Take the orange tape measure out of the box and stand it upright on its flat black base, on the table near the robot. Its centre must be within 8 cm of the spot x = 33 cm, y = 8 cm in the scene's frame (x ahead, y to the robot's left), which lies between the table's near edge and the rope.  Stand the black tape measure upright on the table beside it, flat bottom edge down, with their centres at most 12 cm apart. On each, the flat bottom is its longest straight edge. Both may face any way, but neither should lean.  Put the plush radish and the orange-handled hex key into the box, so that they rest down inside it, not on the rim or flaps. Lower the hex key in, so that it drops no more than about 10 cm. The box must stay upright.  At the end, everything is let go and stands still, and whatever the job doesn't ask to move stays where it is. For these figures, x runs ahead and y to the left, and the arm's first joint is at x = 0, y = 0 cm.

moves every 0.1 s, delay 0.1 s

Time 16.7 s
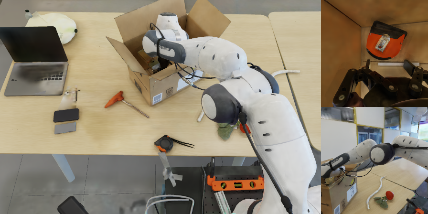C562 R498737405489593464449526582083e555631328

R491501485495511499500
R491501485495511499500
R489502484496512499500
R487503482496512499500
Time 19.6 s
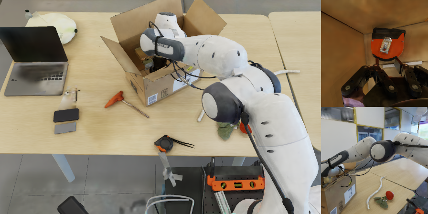C562 R494734403486592464457527586037e555627327

R498500498498503500463
R500500498499500500473
R500500498499500500482
R500499498499500500492
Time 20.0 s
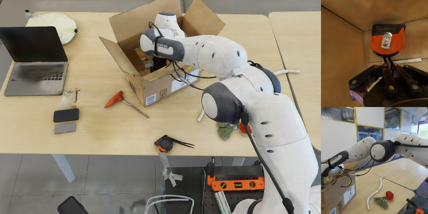C562 R494734403485592464459527587004e555627327

R500499497
R501498498
R501498498
R501498498
R501498498499500500540
R501498498499500500540
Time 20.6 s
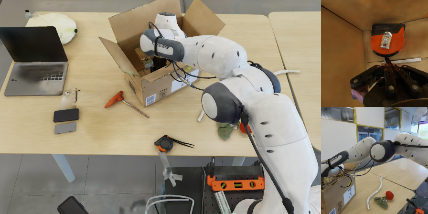C562 R493734403485592464460527587003e554627327

R501498498499499500540
R502499498499499500540
R503499500500499500540
R503499501500500500540
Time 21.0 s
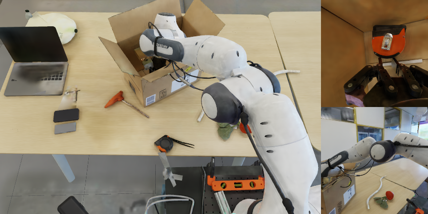C562 R493734402485592463459528587035e554627327

R503499501500500500540
R503499501500500500539
R503499501500500500529
R503499501500500500520
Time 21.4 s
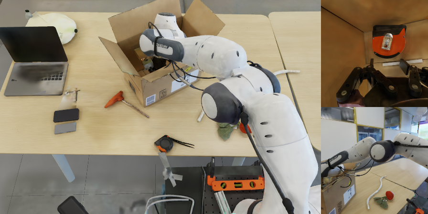C562 R493734402485592463459528587072e554627327

R502499501500499500512
R502499500
R501499500
hold
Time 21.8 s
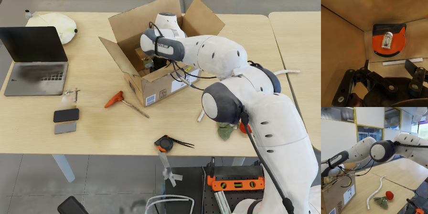C562 R494734402485592463460528587088e555627327

hold
hold
hold
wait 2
R499499502499498503500
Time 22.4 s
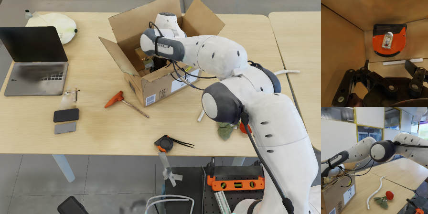C562 R494734402485592463459528587088e555627327

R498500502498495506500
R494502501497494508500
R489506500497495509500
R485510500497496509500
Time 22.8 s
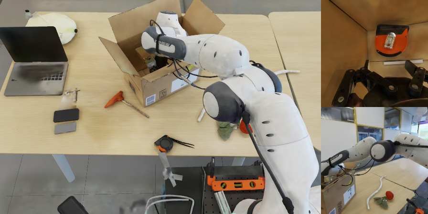C562 R494732401483590461453528584088e555628327

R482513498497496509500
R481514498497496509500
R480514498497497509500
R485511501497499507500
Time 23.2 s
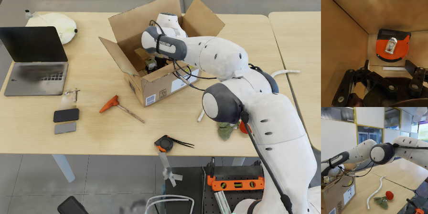C562 R491734400480588457446527580088e556632328

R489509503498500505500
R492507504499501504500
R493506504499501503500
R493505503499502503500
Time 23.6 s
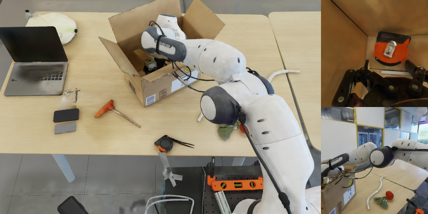C562 R489735399478587455444527578088e555637328

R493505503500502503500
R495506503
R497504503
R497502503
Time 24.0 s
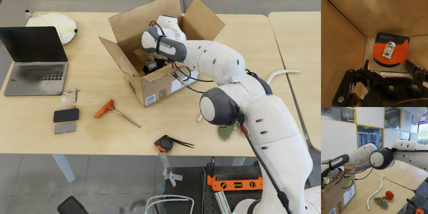C562 R488736400476586454444526579088e555638328

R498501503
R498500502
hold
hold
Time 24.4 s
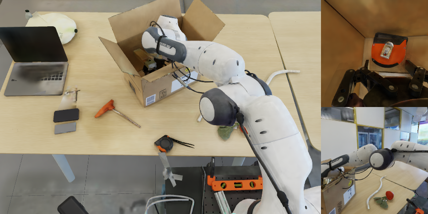C562 R487736400475586455444525579088e555639328

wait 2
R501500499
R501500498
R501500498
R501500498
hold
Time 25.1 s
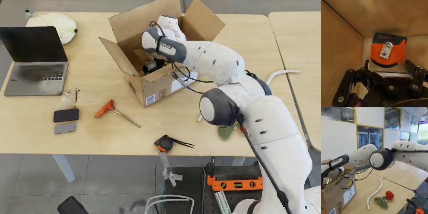C562 R487737400475586456445525579088e555639328

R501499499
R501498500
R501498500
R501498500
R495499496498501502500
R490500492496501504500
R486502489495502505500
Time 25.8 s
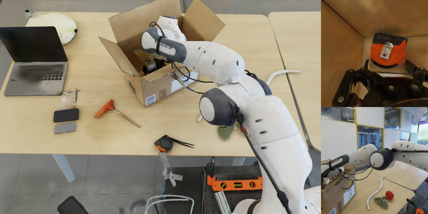C562 R486737400474585455445525580088e555639328

R484504488495502506500
R484506488495503506500
R485508490495503507500
R490507494496503505500
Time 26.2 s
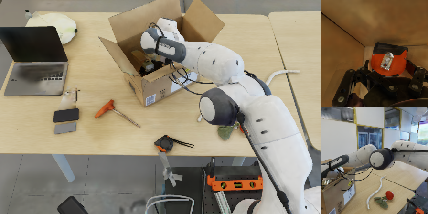C562 R482736396469582452445526579088e555639328

R494507498498502504500
R497506501499501502500
R498505501
R498504501
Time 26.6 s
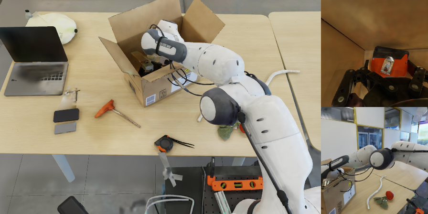C562 R480737395467580451445526580088e555640329

R498505501
R499504502
R499504502
R499503502500501501460
R499501502500500501460
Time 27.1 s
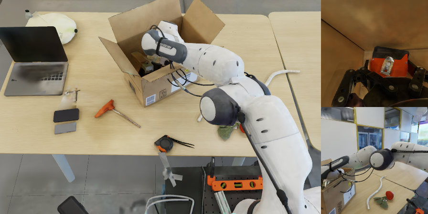C562 R480738395465580451445526580085e555641329

R500499502500500500460
R500499501500500500460
R500499500500500500460
R500499500500500500460
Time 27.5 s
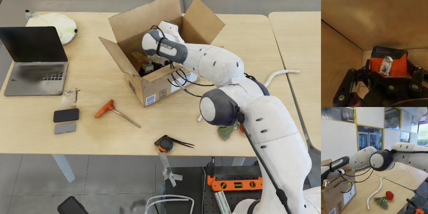C562 R480738395465580451446525580083e555641329

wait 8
R505494505503498498490
R511488509506496495490
R516483514509495493490
R520478517511494490490
R521475517513493489490
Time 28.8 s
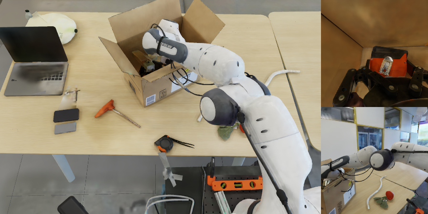C562 R482737398467582453444523580083e555640329

R522473516513492488490
R523466514514493487490
R525458514515494487490
R522442512514497489490
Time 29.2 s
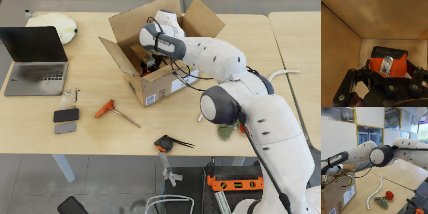C562 R486730405476589462441518579083e555633328

R520429508513500491490
R518419504512503492490
R518415500511505492490
R519415496510505492490
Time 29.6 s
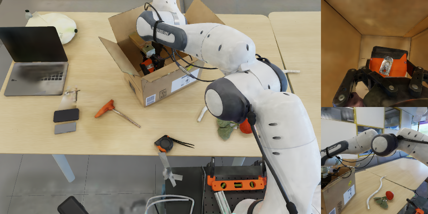C562 R488708411480595474442510581083e555616324

R519417493509505492490
R520419490508503492490
R521420487507502491490
R522420486506501491490
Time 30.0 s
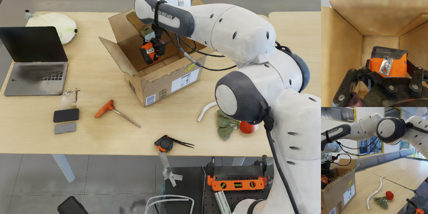C562 R490683412482597483444504582083e558601318

R522419486506501491490
R523420485506501491490
R524420485506500490490
R532428475504499488490
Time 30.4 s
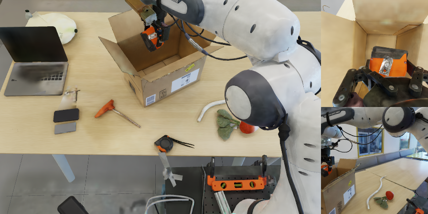C562 R493662409486598486442503582083e559592312

R539435467503499485490
R549454456501498483490
R556471446500498481490
R562486438498497479490
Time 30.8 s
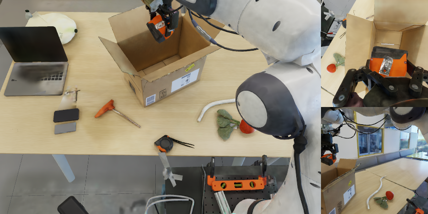C562 R502644401497599487440509579083e561583304

R566494433497496479490
R568499430498495479490
R569502429498495479490
R569510430501493479490
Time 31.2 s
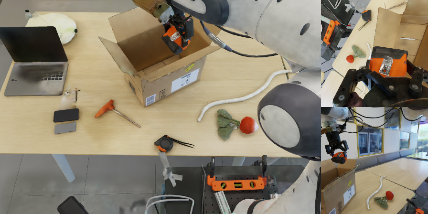C562 R516642384515597482440524576083e565573293

R568518431503492479490
R562532437507490480490
R556543443511489482490
R548555451515489484490
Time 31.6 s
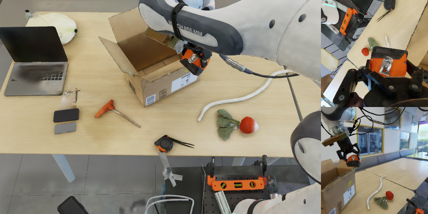C562 R533651365537591484440537571083e571565277

R543562456518489485490
R538565460519489486490
R535565463520488487490
R532564467520487488490
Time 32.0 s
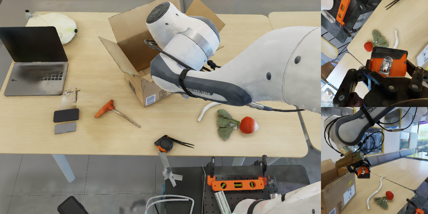C562 R543672354551586500438537569083e574562268

R529563470520487489490
R526563474521487489490
R523564478522486488490
R517568484522486488490
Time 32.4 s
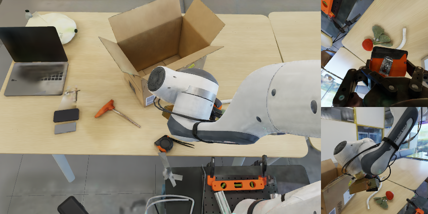C562 R550690347560578518436534569083e572562267

R511572488522485488490
R506575493522486488490
R502576496522486489490
R500565500520488489490
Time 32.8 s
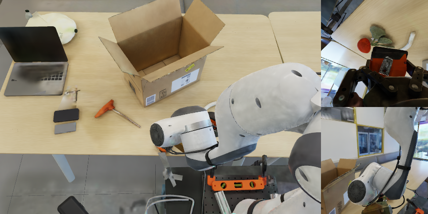C562 R556711342566562541431529566083e563568279

R497555503517489491490
R494534507512492494490
R493516509508494497490
R493502510506496499490
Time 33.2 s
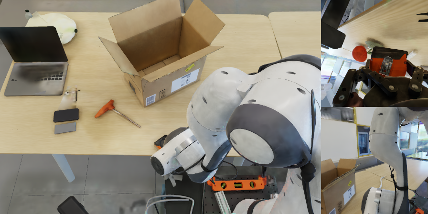C562 R558728340568550554429527564083e550581295

R494494510505496500490
R495491508504496500490
R496491506504496500490
R498493503503497500490
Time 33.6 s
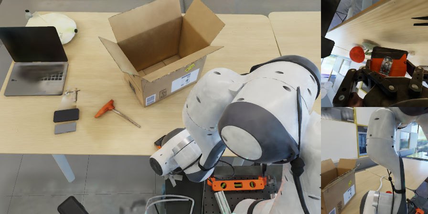C562 R556730342568548556428526564083e548584296

R499494501502498500490
R500495500
R502496499
R502496499
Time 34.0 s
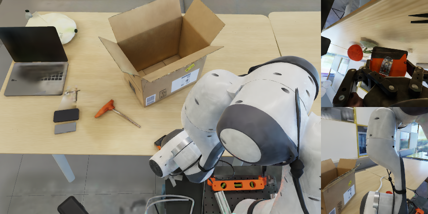C562 R555728343566547558427525563083e547583296

R502497499
R501499499
hold
hold
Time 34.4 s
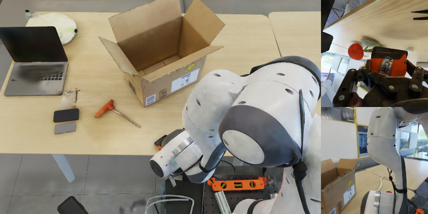C562 R556727342566547558427525563083e548583295

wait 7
R500507500
R500512500
R500517500
R500522500
R499525501
R498527502
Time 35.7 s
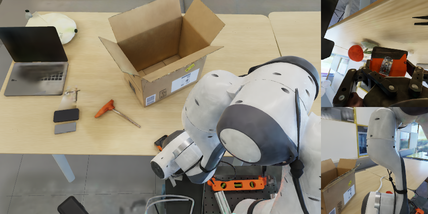C562 R556730342566547558426525563083e547584297

R498522503
R498516503
R498511503
R498507502
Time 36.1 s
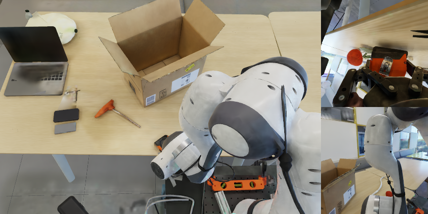C562 R557734342566547558427525563083e545587299

R498506502
R498506502
R498505502500500500514
R499504501500500500505
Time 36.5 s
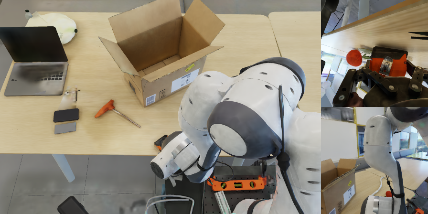C562 R556735342566547558427525563083e545588299

R500503500500500500505
hold
R500502499
R500502499
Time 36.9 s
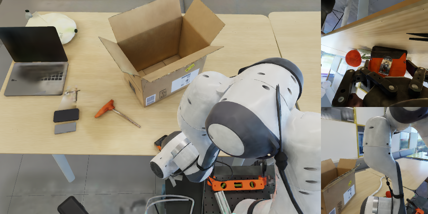C562 R556735343566547558427525563088e544588299

R500502499
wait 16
R496491496
R492481492
R486467487500499501500
R482453483
R475442481497493502500
R470436481494486503500
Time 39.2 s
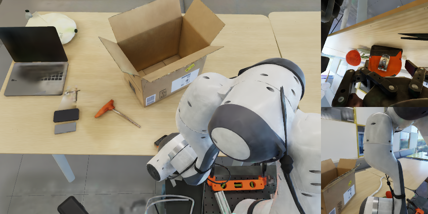C562 R549731339564549559425523562088e546584295

R467442482489478504500
R467451482484473506500
R467461484482469505500
R468468487482466505500
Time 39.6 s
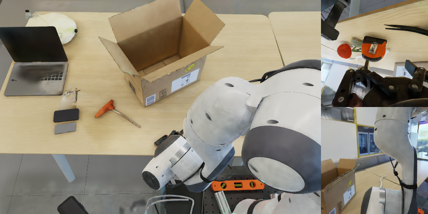C562 R534721334545562565411524538088e553573283

R469476487482465504500
R470482487481465502500
R470489487481465500500
R468495487481465499500
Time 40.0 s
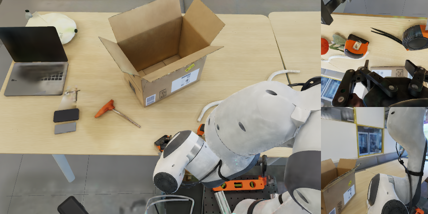C562 R521720329518577561403523499088e562567275

R468500488482466498500
R467504489482467498500
R469504492485471498500
R472506495487475498500
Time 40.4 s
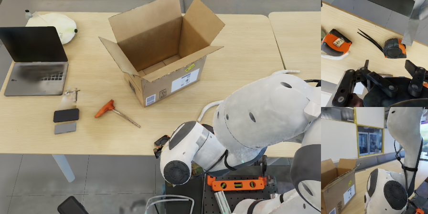C562 R512721324502587549408520467088e564566276

R482504500492483498500
R490501503496490499500
R496498505498494499500
R499495505499496500500
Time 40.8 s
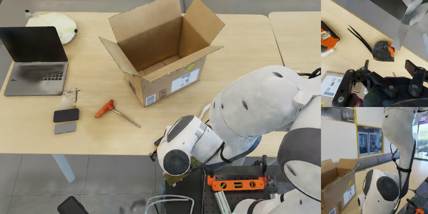C562 R506724322496591541414518452088e562568280

R500493506
R501493507
R501493506
R501494504
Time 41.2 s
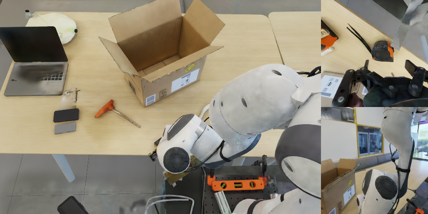C562 R506724323495592540415517449088e562568281

R501494502
R501495501
R501496500
R502498499
